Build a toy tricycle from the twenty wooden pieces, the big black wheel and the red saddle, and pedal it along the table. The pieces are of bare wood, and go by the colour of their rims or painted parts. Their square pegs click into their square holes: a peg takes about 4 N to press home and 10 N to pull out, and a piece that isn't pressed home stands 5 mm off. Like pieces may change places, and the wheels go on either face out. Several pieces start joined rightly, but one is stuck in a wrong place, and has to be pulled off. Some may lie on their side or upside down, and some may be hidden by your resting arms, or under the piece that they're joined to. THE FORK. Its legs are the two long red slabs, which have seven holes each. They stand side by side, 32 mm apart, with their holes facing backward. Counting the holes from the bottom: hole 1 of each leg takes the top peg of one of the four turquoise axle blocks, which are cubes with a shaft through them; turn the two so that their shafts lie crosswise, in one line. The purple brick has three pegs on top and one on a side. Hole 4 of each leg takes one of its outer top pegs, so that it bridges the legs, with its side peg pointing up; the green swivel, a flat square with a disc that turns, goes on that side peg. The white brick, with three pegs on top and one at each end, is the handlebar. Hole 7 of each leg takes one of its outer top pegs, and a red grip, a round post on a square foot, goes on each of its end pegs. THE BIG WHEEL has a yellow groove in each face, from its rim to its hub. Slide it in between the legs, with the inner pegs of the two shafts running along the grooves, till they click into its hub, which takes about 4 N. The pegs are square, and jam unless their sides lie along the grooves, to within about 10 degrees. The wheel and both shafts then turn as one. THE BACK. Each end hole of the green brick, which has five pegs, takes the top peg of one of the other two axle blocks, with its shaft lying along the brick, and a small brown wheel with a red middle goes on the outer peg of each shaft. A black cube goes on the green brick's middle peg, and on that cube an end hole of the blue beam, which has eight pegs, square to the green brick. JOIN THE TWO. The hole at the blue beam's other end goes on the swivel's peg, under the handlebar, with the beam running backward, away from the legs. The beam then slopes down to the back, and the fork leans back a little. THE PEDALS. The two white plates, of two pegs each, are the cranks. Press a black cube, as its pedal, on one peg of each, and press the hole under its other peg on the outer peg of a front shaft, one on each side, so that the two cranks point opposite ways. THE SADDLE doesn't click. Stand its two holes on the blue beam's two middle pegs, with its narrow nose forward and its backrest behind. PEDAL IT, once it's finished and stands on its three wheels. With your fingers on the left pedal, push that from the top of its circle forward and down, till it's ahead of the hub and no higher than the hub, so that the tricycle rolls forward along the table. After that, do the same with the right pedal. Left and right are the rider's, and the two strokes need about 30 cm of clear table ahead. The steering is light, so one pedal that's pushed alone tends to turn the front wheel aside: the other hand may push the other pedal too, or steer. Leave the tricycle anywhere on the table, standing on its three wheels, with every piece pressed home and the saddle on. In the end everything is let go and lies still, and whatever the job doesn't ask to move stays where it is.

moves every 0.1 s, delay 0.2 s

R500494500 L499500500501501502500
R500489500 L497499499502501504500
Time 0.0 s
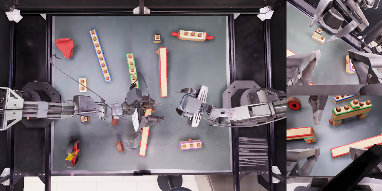C588 R533682249430567525477512403054 L521677237595531499483555582054

R498473500 L494496498503503507500
R496459498 L492490497504504509500
R496464498 L494486498504503506500
R497462497498501502500 L493484500504503506500
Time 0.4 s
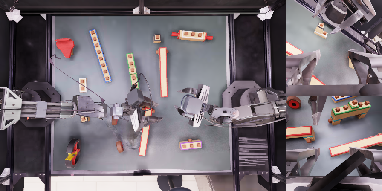C588 R534678249432569525478514403054 L518680237592540498480551583054

R497458498 L491483500504504507500
R497459497 L493481500504504506500
R502459497497499499500 L490481501505505507500
R506457496497498496500 L487481502505505508500
